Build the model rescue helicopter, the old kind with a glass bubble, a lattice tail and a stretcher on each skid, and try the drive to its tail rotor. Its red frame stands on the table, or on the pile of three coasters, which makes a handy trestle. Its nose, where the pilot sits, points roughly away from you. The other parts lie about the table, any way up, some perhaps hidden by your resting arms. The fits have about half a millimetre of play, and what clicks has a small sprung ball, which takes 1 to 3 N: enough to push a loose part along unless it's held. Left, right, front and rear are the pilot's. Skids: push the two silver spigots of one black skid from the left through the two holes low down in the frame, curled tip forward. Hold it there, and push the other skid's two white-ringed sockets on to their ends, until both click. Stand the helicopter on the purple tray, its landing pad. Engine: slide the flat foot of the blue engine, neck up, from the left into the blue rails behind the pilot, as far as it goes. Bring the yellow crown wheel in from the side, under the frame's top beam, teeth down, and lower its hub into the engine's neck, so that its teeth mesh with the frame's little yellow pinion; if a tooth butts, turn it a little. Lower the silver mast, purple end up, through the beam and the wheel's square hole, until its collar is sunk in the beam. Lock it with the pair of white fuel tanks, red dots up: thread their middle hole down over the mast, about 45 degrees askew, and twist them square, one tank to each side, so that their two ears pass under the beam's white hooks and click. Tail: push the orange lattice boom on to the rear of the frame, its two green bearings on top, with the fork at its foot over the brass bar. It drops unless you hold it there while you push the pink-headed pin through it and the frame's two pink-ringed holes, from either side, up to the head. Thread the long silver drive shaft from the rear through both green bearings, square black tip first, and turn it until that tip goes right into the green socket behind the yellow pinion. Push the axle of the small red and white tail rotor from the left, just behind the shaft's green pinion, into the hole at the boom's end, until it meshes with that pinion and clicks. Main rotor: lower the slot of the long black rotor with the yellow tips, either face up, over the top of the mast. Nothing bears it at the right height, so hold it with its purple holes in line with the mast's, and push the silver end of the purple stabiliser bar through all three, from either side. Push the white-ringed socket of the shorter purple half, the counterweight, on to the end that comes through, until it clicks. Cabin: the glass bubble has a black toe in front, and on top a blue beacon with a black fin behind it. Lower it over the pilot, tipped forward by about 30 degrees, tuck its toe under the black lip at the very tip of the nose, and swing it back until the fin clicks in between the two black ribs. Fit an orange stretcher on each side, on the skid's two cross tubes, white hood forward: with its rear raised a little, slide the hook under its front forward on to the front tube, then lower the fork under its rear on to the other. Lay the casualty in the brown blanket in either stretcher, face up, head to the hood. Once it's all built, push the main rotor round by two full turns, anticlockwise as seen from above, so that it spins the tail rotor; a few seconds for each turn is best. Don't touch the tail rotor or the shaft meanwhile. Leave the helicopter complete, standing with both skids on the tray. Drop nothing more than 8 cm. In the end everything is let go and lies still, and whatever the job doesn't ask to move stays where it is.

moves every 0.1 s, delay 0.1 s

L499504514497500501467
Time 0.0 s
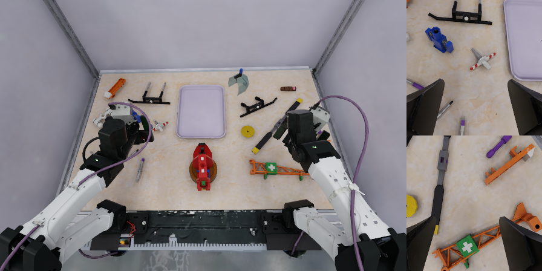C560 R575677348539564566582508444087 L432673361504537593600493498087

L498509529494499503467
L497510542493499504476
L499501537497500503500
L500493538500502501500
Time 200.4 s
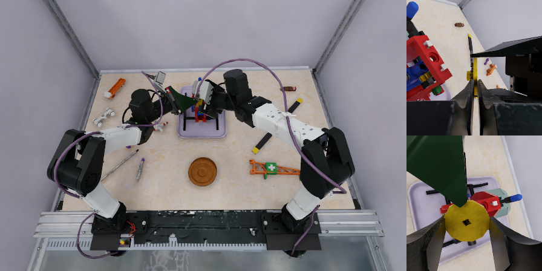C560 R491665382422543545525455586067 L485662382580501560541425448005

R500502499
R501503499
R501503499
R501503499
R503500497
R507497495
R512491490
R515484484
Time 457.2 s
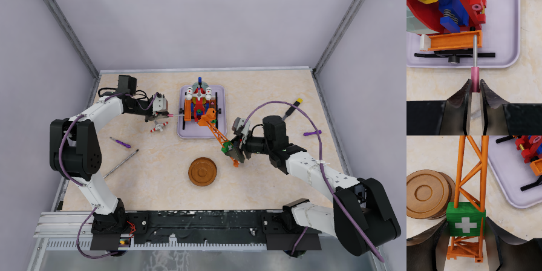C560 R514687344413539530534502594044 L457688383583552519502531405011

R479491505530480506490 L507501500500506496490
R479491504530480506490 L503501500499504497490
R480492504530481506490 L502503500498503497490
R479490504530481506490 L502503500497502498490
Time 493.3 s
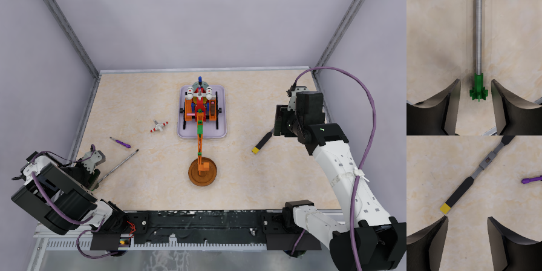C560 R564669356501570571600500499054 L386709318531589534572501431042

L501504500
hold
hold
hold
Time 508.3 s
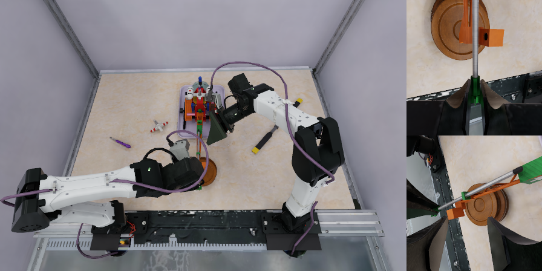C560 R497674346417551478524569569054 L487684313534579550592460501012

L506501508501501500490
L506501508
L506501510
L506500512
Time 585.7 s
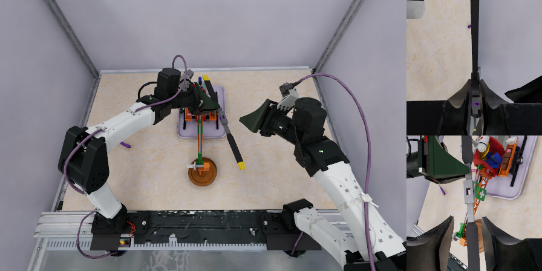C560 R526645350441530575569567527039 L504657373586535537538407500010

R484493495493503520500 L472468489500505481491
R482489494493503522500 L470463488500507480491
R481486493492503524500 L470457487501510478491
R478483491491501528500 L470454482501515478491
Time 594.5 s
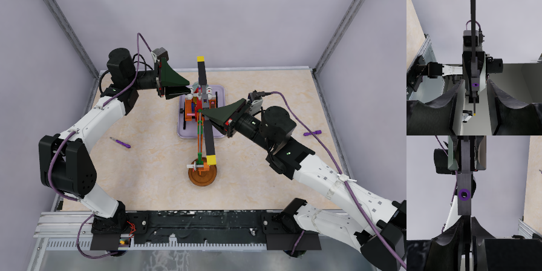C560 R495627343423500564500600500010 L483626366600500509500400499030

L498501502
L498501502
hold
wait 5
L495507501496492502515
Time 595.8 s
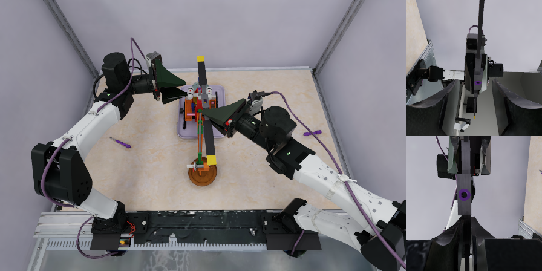C560 R495627343423500564500600500010 L479627365598503520503400503045

L479530505485472508500
L479535507484472510500
L478536507483473511500
L476538506483473512500
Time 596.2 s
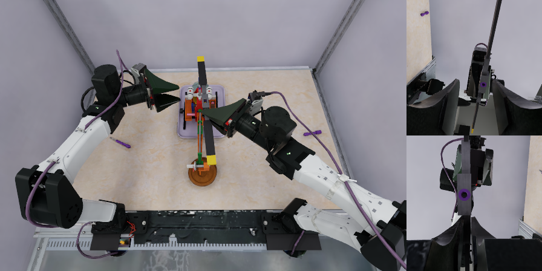C560 R495627343423500564500600500010 L473632365590512542507401514045

L474540505483473513500
L474543504482474514500
L474544503482475515500
L473545502482476517500
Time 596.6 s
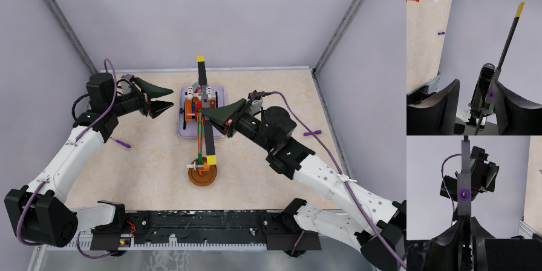C560 R495627343423500564500600500010 L467637365576527559512405528045

L472547500482476518500
L471547499482477520500
L470545498483478521500
L471542496484480522500
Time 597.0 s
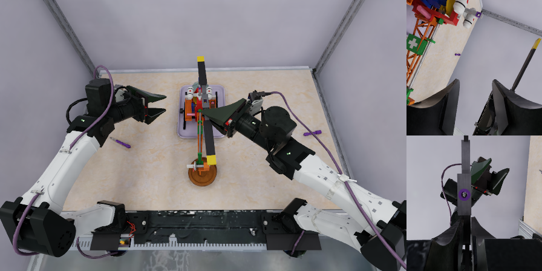C560 R495627343423500564500600500010 L458648365553549569519414547045

L471537496486481523500
L470533496488482524500
L470532496488483525500
L468533496488484527500
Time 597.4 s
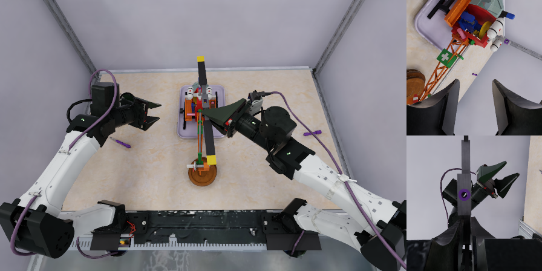C560 R495627343423500564500600500010 L452656364534564569526423559045

L468535497488485528500
L467537497488487529500
L467538495488487530500
L466535495489488531500
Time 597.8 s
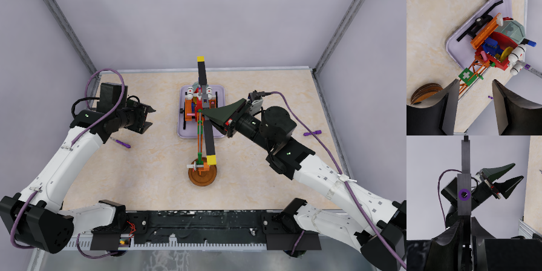C560 R495627343423500564500600500010 L444663363510576564534437569045

L466532495490489532500
L465531495491490532500
L464530494492491533500
L464528494493492534500
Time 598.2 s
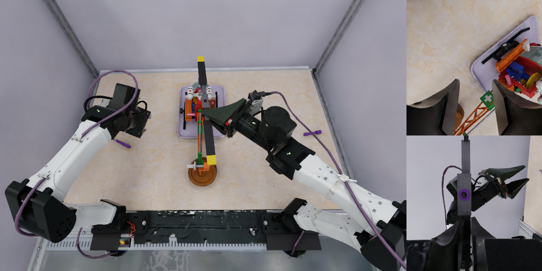C560 R495627343423500564500600500010 L437672362486581557542453578045

L464528493493493534500
L464529492493494535500
L463530491493494536500
L463531489493495537500
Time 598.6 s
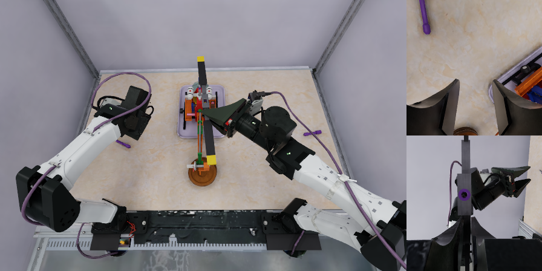C560 R495627343423500564500600500010 L430677362463577552549468581045

L463530489494496537500
L461528489495496537500
L461526490496496536500
L462524493498494528500
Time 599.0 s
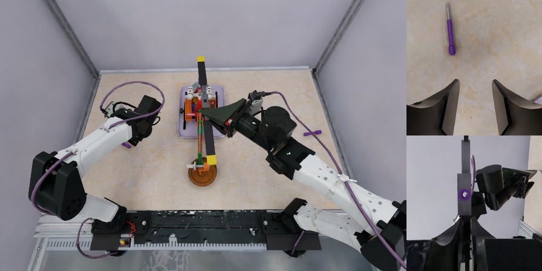C560 R495627343423500564500600500010 L422686360441567545552489584045

L466521494500493520500
L469517495501493514500
L472514496501493511500
L477515496500494509500
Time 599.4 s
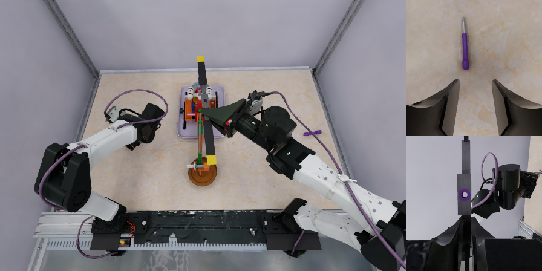C560 R495627343423500564500600500010 L416692359431559542550497587045

L482516495499496509500
L485515494499498509500
L485514494499498509500
L485513494499498509500
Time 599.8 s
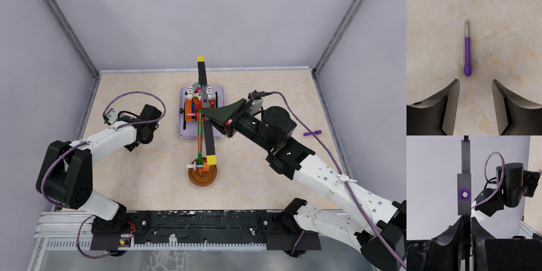C560 R495627343423500564500600500010 L413695359430559540547496588045

L485513495499498508500
L486513494498498508500
L487510493498498508500
L488508493498498508500
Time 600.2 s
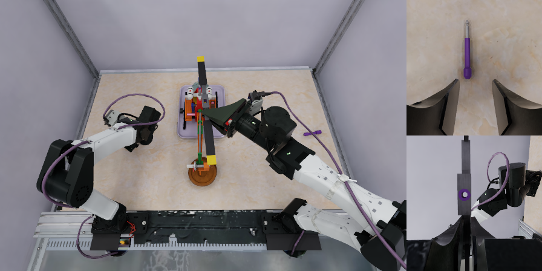C560 R495627343423500564500600500010 L412698360429558540547496588045

L488507491498498508500
L488507491498498508500
L488507490497498509500
L488506490497498509500
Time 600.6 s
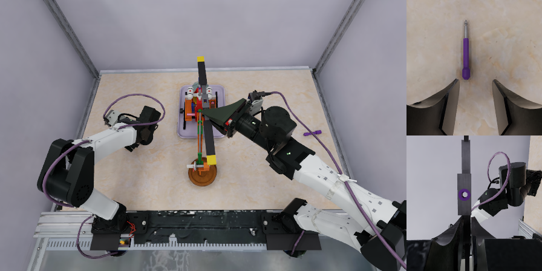C560 R495627343423500564500600500010 L412698360429558541547495588045

L489505492498498508500
L492501495499499505500
L496498498500499503500
L498498500
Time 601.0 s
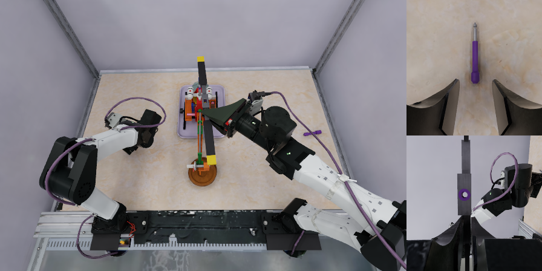C560 R495627343423500564500600500010 L410700358425554538546501589045

hold
hold
hold
hold
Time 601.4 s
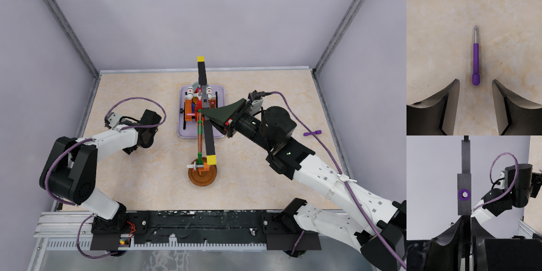C560 R495627343423500564500600500010 L409700358424553538546501589045

L500504500
L499509501
L498516502
L497520502
L498518503501500499500
L500513504
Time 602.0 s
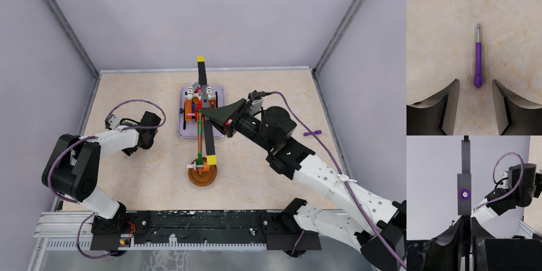C560 R495627343423500564500600500010 L408704357424553537545502589045

L502508505502502498500
L501509505
L500511503
L501510504
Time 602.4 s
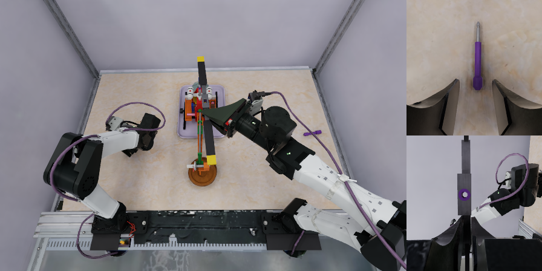C560 R495627343423500564500600500010 L407706358424553537544501590045

L501511503
L502512503
L501513502
L501511502
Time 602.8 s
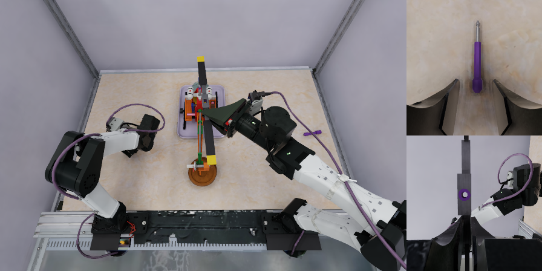C560 R495627343423500564500600500010 L407708359424553538545500590045

L502507502
L502504503
L503503502
L503504501
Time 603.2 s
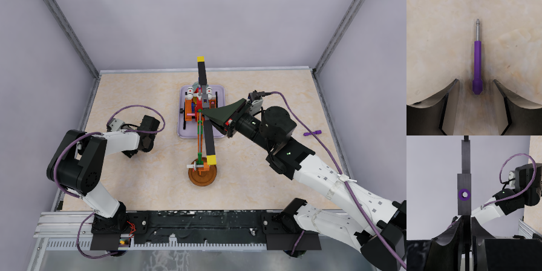C560 R495627343423500564500600500010 L406710359424553538545500590045

L503504501
L502504501
L502503500
L502503500
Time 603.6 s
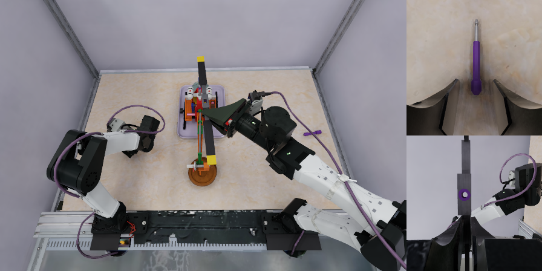C560 R495627343423500564500600500010 L407710359424552538545500589045

L502502500
L502502500
hold
hold
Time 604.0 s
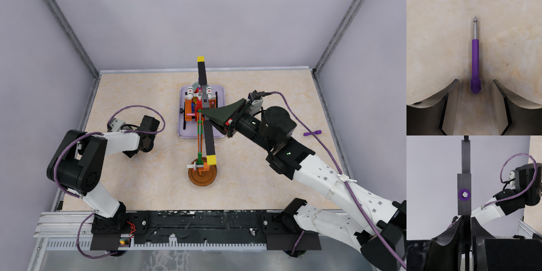C560 R495627343423500564500600500010 L407711359425554539546500589045

hold
hold
hold
L500499500501499500460
L500499500501499500460
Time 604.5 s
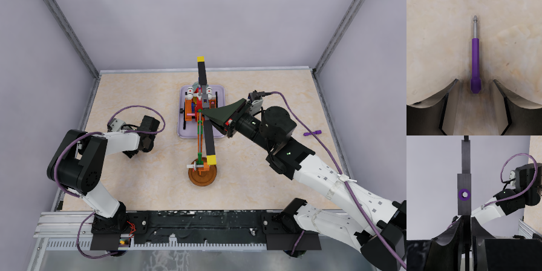C560 R495627343423500564500600500010 L407711359425554539546501589039

L500499500500499500468
L500499500500500501487
L500499500500500501487
L500499500500500501487
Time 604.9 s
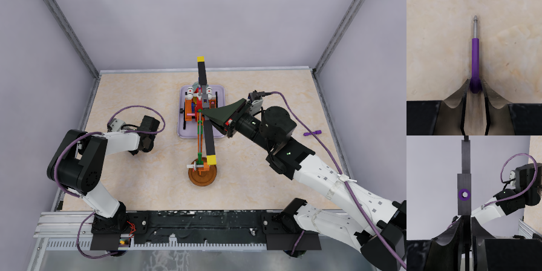C560 R495627343423500564500600500010 L407711359425554538546500589014

hold
hold
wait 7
R498506514500503500491 L500494501
R497512527500506500491 L500488501
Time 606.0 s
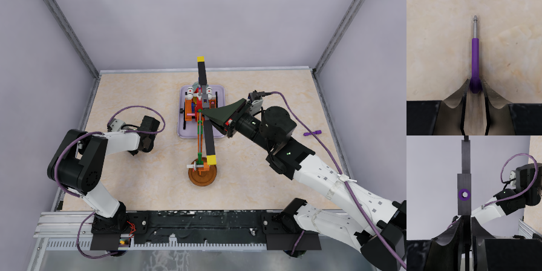C560 R495627343423500564500600500010 L407711359425554538546501589014

R495518539500508500491 L500484501
R494521546500509500491 L501475503
R497517548502510501491 L501468504503500499490
R498511546503510502491 L501464504504500498490
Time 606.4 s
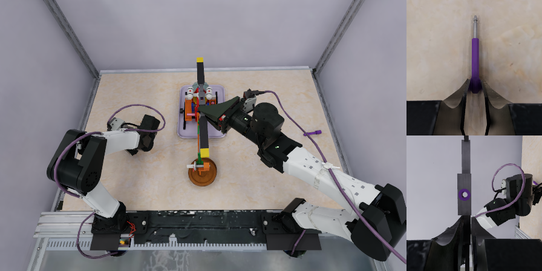C560 R491634352427504568502600497010 L407709358424554536546505589014

R498506546504510503491 L501468503502501498490
R497502547505510503491 L500476501499502498490
R497498547506510504491 L500482500496503498490
R497493549507509505491 L502482501493505496490
